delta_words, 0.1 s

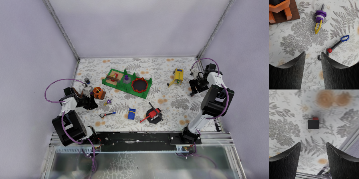R 447 882 494, -9 97 24, 94 1 34, 56. L -302 888 396, 54 70 46, 82 -34 -45, 32. Camera 965, -2 86 51, 100 2 0

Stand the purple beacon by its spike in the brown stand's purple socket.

R right 0 close 1 L right 7 down 9 away 1 tipaway 18 cw 7 tipright 1 close 1
